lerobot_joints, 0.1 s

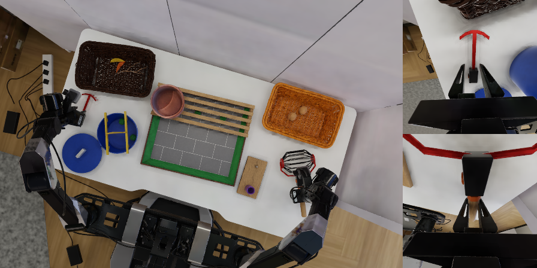R joints -20 129 -89 56 -5 -45, 319 -469 67, -10 -5 -99, 41 -91 0, 19. L joints 25 127 -76 21 -11 30, 402 470 53, 36 -5 -93, -15 -99 0, 35. Camera 395 -37 1415, 3 1 -100, 27 -96 0
{"right_j1.pos": -19.7, "right_j2.pos": 129.0, "right_j3.pos": -89.3, "right_j4.pos": 56.1, "right_j5.pos": -4.8, "right_j6.pos": -44.8, "right_grip.pos": 19, "left_j1.pos": 24.6, "left_j2.pos": 127.4, "left_j3.pos": -75.8, "left_j4.pos": 21.0, "left_j5.pos": -10.6, "left_j6.pos": 30.1, "left_grip.pos": 36}

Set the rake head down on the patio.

{"right_j1.pos": -19.7, "right_j2.pos": 129.0, "right_j3.pos": -89.3, "right_j4.pos": 56.1, "right_j5.pos": -4.8, "right_j6.pos": -44.8, "right_grip.pos": 0, "left_j1.pos": 23.9, "left_j2.pos": 130.5, "left_j3.pos": -73.7, "left_j4.pos": 16.2, "left_j5.pos": -10.6, "left_j6.pos": 29.4, "left_grip.pos": 37}
